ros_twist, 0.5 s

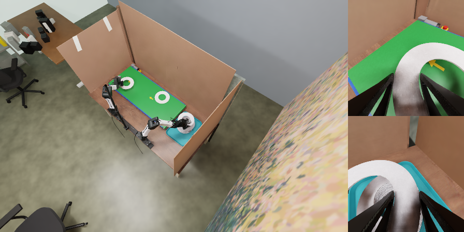R 468 -560 128, 70 -38 -60, -48 -88 0, 49. L 352 531 124, 61 51 -61, 64 -77 0, 51. Camera -278 -984 2001, 34 30 -89, 66 -75 0

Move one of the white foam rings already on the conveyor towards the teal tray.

right_twist: {linear: {x: -0.015, y: 0.147, z: -0.001}, angular: {x: 0.00, y: -0.01, z: 0.26}}
right_gripper: {position: 0.045}
left_twist: {linear: {x: -0.008, y: -0.023, z: -0.004}, angular: {x: 0.00, y: 0.00, z: -0.03}}
left_gripper: {position: 0.047}
